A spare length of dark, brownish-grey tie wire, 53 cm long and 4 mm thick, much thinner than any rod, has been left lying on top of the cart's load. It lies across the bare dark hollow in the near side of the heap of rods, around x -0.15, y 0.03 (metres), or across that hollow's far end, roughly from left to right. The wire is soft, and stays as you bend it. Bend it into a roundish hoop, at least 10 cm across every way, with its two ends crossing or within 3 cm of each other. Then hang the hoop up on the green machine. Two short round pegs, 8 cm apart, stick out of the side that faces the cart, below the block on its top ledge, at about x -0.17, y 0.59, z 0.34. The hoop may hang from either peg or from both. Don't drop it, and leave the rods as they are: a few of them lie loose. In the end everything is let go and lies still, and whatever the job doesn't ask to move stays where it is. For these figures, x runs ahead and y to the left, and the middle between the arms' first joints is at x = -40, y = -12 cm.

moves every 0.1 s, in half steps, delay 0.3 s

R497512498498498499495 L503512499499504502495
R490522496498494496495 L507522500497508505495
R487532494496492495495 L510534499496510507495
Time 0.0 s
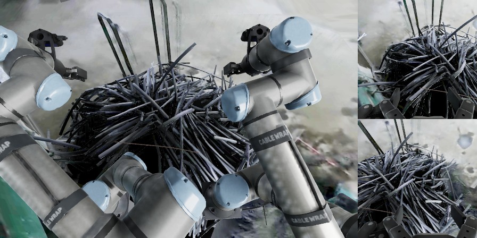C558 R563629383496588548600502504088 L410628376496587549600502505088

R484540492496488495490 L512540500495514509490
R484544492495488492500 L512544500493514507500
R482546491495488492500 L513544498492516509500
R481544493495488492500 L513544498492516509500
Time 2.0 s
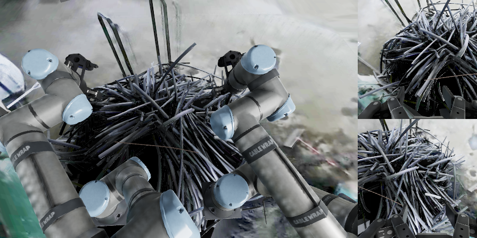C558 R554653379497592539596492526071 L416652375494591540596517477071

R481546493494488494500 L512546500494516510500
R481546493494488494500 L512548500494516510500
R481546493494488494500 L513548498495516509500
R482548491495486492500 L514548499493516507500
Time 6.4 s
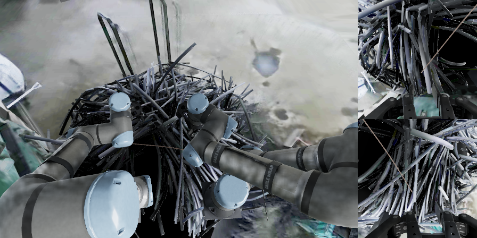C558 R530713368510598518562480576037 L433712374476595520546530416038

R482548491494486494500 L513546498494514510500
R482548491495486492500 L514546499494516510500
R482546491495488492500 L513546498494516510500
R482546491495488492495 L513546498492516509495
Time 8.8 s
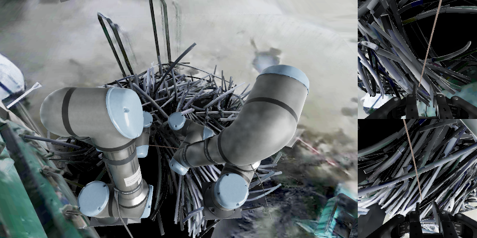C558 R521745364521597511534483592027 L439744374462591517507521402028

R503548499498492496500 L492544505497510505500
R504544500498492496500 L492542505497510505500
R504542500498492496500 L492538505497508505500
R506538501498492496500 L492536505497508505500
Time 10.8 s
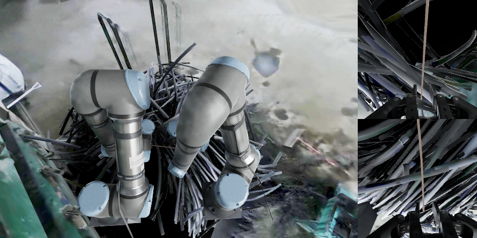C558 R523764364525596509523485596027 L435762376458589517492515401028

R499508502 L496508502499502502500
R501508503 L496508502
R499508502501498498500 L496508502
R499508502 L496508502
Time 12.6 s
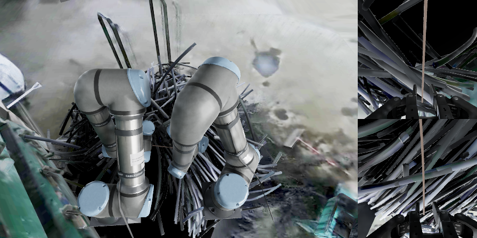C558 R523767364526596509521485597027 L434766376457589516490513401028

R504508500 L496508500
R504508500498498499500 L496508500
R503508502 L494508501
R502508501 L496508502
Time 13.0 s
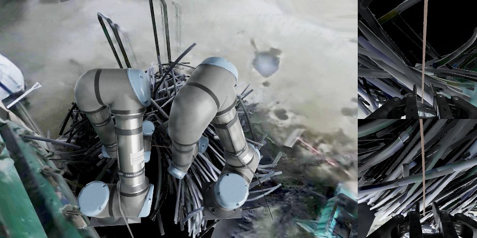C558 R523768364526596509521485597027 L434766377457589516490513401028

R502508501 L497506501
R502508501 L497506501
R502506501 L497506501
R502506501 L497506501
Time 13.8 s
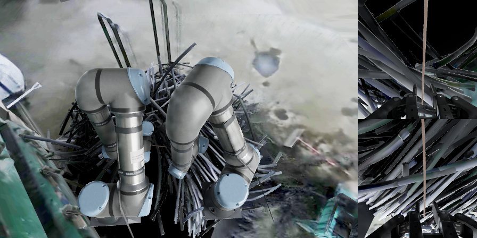C558 R524770364527596509520486597027 L433768377457589516490513401028

R502508501 L497508501
R502508501 L497508501
R502508501 L497508501
R502508501 L497508501
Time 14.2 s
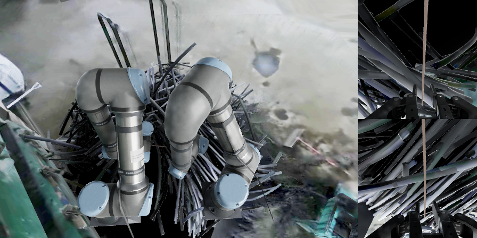C558 R524771364527596509520486597027 L432769377457589516490513401028

R502508501 L497506501
R502508501 L497506501
R502508501 L497506501
R502508501 L497508501
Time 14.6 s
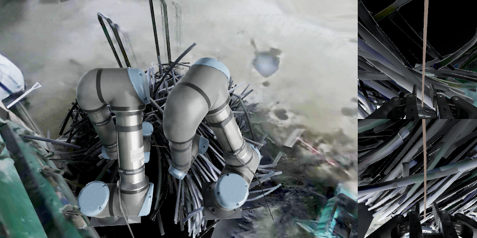C558 R525772364527596509520486597027 L432770377457589516490513401028

R502506501 L497506501
R502506501499500502495 L497506501501500498495
R502506501499500502495 L497506501501500498495
R502506501499500502495 L497506501501500498495
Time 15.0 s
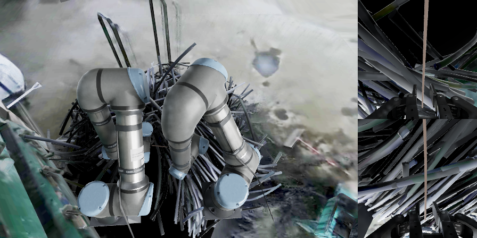C558 R525773364527596509520486597027 L431771377457589516490513401028

R502508501 L497508501
R502508501 L497508501
R502508501 L497508501
R502508501 L497508501
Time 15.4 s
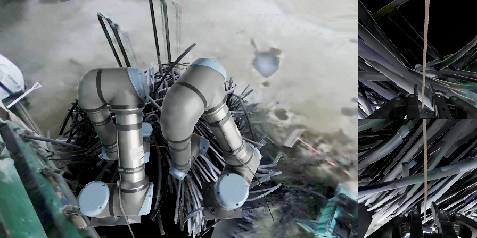C558 R525773364526596508520486597024 L431771377457589517490514401023

R502508501 L497508501
R501508503 L497506501
R501508503 L497506501
R501508503 L497506501
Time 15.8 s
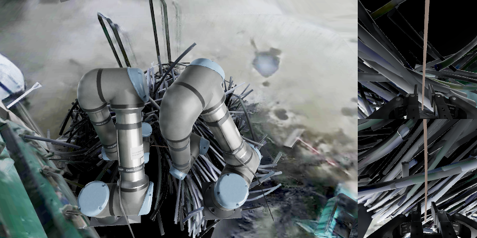C558 R525775364526596508520486597022 L430772377457589517490514401023

R501508503 L497508501
R502508501 L497508501
R502506501 L499506502
R502506501 L499506502
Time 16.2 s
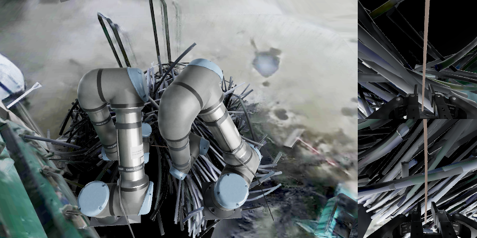C558 R526776364526596508520486597022 L430773378457589517490514401023

R502506501 L499506502
R502506501 L497506501
R502508501 L497508501
R501508503 L497508501
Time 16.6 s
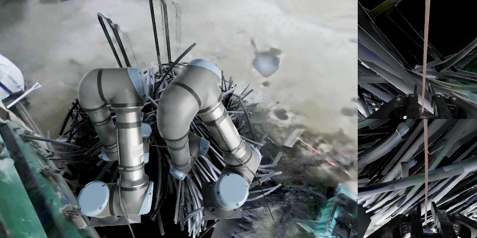C558 R526776364526596508520486597022 L430774378457589517490514401023

R501508503 L497508501
R501508503 L497508501
R501508503 L497508501
R501508503 L497506501
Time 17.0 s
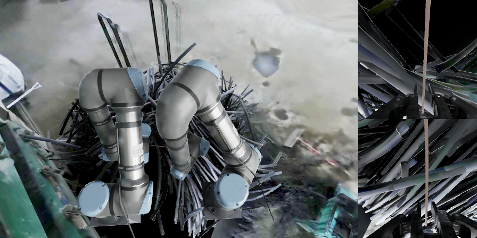C558 R526777364526596508520486597022 L429775378457589517490514401023

R501508503 L497506501
R501508503 L497506501
R502508501 L497508501
R502508501 L497508501
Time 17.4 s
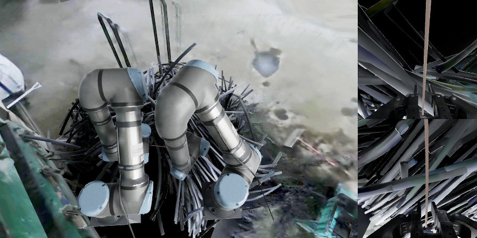C558 R526778364526596508520486597022 L429776378457589517490514401023

R502506501 L499506502
R501504503500500500478 L499504502500500500478
R501502503500500500478 L499502502500500500478
R499502502500500500478 L500502500500500500478
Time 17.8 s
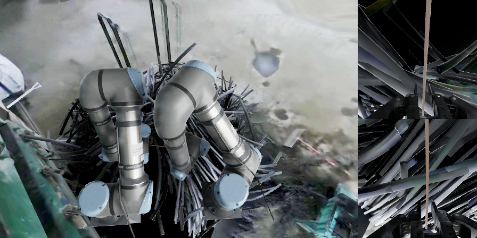C558 R527779365526596508520486597022 L428776378457589517490514401023

hold
R500500500500500500490 L500500500500500500491
R500500500500500500495 L500500500500500500495
R500500500500500500495 L500500500500500500495
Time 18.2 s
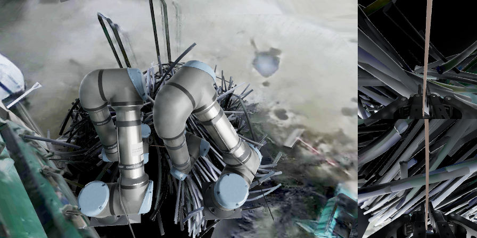C558 R527780365526596508520486597008 L428777378457589517490514402007

R500500500500500500495 L500500500500500500495
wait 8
R500474500 L500474500
R500448500 L500448500
R499404502500502500495 L500404500498498499495
R497370501497504501495 L498370499498494499496
R494344501494512501495 L497346498494486499495
R493330500492518502495 L493334496492478498495
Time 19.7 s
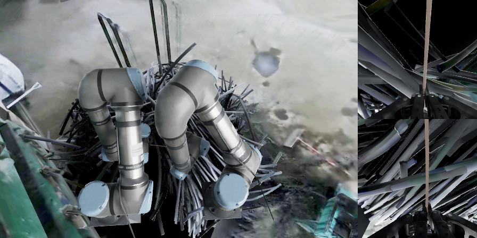C558 R527777365526596508520486597005 L428774379457589517490514401005

R486322501488528504495 L490328494488466497495
R482318503485536505495 L488326493486456496495
R486360501488530504495 L490364494488464497495
R482362503486534503495 L488368493485458498495
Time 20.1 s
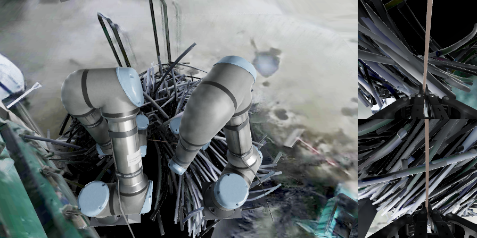C558 R526760365526596505524488596005 L428758379457589513495512401005

R477364503482536503495 L486370492482454498495
R471366506478540501495 L484374492479448499496
R465368507476542501495 L482374491477444500496
R460384508474544500495 L480392490476442501496
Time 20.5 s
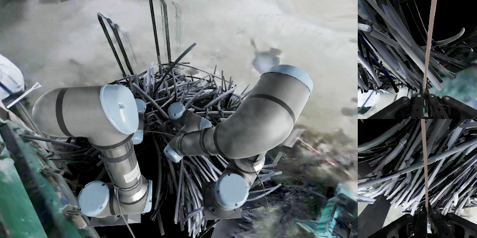C558 R524744366525597498535493593005 L426742378457590502509507401005

R457402509473544498495 L480410490475440503496
R456430511472542497495 L480438490474442505496
R453454511473542495495 L480460490474444505496
R461472509477534495495 L484478492478454505496
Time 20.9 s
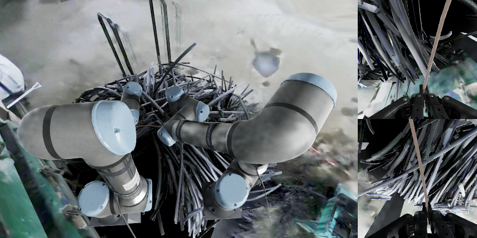C558 R520727366523596483552503585005 L424726377459590482533496406005

R461484509478532494495 L484490492480456506496
R459490510478530494495 L484496495480458506496
R461494509481528493495 L486498496481462507496
R460494508481528493495 L486500496481462507496
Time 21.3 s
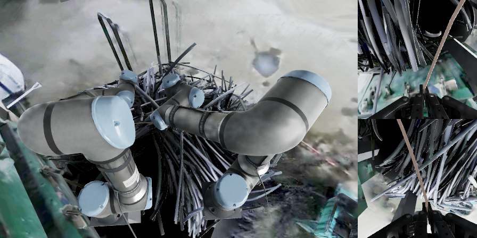C558 R514720368520593469566511575005 L422721376464586464554488417005

R457496509481528493495 L486500496480460509496
R460496508482528491495 L486500496480462509496
R457496509482528491495 L485500498482462510496
R455496508483530490495 L485500498482462510496
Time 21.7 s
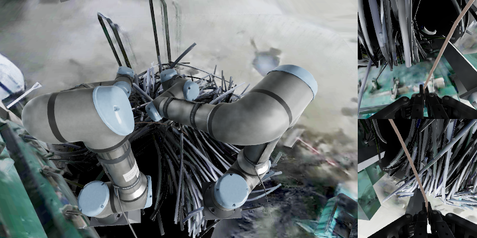C558 R510719369518590459574514565005 L420720376468582452567483428005

R453496508483530490495 L485500498484462511496
R453496508484530488495 L487500499484462511496
R451496507484530488495 L487500499485462512496
R451498507487530487495 L488500500485462512496
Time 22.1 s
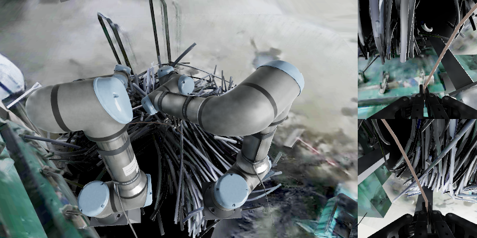C558 R504719370516586451582516555005 L418720375474576441578481441005

R459498505488524488495 L490500501489468510496
R459498505490524489495 L490500501489470510496
R459498505491526488495 L492500502491470511496
R456498506491528488495 L491500504490468513496
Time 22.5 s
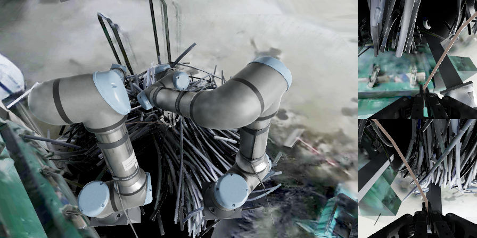C558 R499718371514582444588515545005 L417720375479572433586482453005

R459498505493526489495 L491500504493470512496
R457498504496526488495 L492500505494470513496
R456498503496528488495 L492500505494470513496
R454498502497530486495 L492500505496470514496
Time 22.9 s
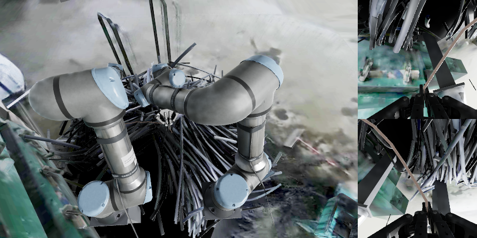C558 R494718372511579439593512534005 L415720375486567427593484467005

R454498502497528486495 L492500505497470512496
R452500501499530486495 L494500506499470513496
R452500501499530486495 L494500506499470513496
R451500500499530486495 L496500507499470513496
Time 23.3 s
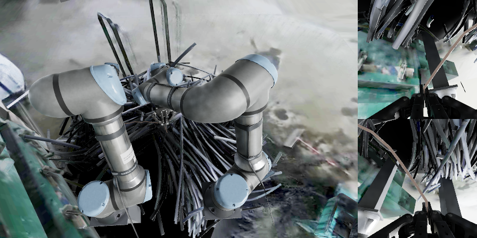C558 R489718372509577437597509524005 L415720376491565425597488478005

R452500501501530487495 L496500507499470513496
R452500501501530487495 L496500507499470513496
R451500503499532486495 L499502506501468514496
R450500502499532486495 L499502506500468516496
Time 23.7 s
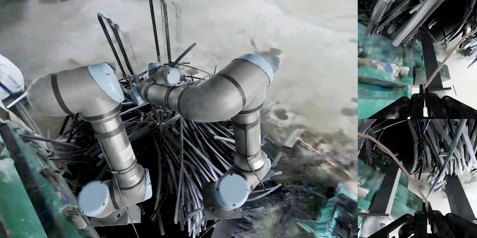C558 R483718373505577436599502510005 L414720377498564423599494492005

R454498502499530486495 L499500506501470514495
R452498501499530486495 L501500506499470513496
R452500501502532485495 L503500507499468513496
R451500500500534484495 L503500507500468516496
